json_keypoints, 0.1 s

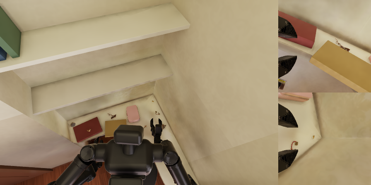R 331 -206 135, 91 -3 -40, -3 -100 0, 48. L 172 303 33, 91 11 -40, -29 -53 -79, 39. Camera -134 -50 1417, 51 0 -86, 1 -100 1
{"right": {"points": [221.3, -202.1, 183.5, 332.2, -171.4, 135.2, 330.0, -239.9, 135.2]}, "left": {"points": [62.7, 290.5, 81.3, 163.1, 287.4, 9.2, 180.3, 319.0, 56.1]}}

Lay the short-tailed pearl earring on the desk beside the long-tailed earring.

{"right": {"points": [221.5, -201.9, 183.9, 332.4, -171.2, 135.4, 330.1, -240.0, 135.5]}, "left": {"points": [71.1, 322.3, 100.7, 168.0, 311.6, 24.8, 186.6, 348.9, 65.9]}}
